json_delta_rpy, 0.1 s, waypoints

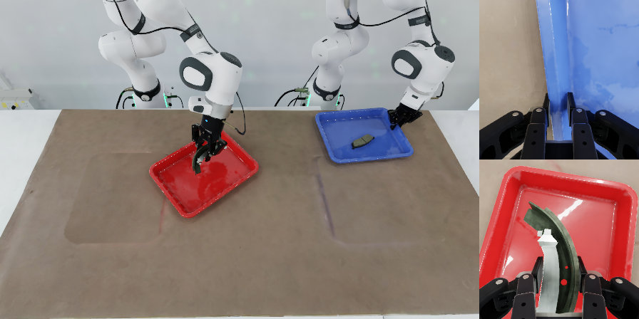R 449 -129 96, 34 -29 -89, -65 -76 0, 41. L 254 650 25, 0 0 -100, 2 -100 0, 22. Camera 1044 -39 897, -58 4 -81, 3 100 2

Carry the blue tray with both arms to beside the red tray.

{"right": {"position": {"x": -28.4, "y": 71.0, "z": -1.7}, "rotation": {"roll": -0.2, "pitch": -0.2, "yaw": 15.5}, "grip": 0.01}, "left": {"position": {"x": 0.4, "y": 0.4, "z": 0.1}, "rotation": {"roll": -0.5, "pitch": 0.0, "yaw": 2.0}, "grip": 0.00}}
